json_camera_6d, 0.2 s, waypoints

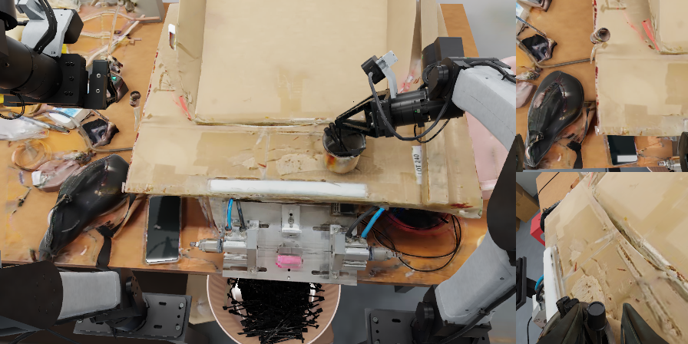R 161 -98 678, -87 11 47, 40 -39 83, 26. L -273 -120 557, 7 2 100, 100 5 -7, 98. Camera 778, -4 -49 -87
{"right": {"position": [0.161, -0.098, 0.678], "rotation": [-0.274, -0.913, -0.302, 0.400, -0.394, 0.827], "gripper": 0.026}, "left": {"position": [-0.273, -0.120, 0.557], "rotation": [0.046, -0.999, 0.012, 0.996, 0.045, -0.073], "gripper": 0.098}}

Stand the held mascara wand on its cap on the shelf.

{"right": {"position": [0.161, -0.102, 0.675], "rotation": [-0.274, -0.903, -0.330, 0.391, -0.418, 0.820], "gripper": 0.027}, "left": {"position": [-0.273, -0.120, 0.557], "rotation": [0.046, -0.999, 0.012, 0.996, 0.045, -0.073], "gripper": 0.098}}
